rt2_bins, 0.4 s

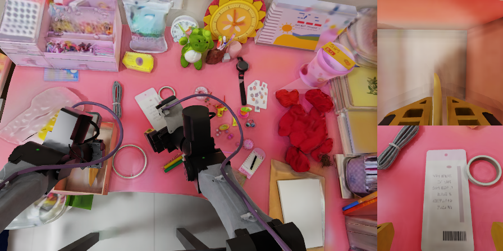R 374 -104 56, 59 39 -71, 52 -85 -3, 87. L 303 80 42, 26 -21 -94, -12 -98 18, 8. Camera 169 -63 755, 27 -14 -95, -4 -99 14

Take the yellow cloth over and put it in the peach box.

0 133 128 110 129 128 127 14 128 131 128 132 128 128 210
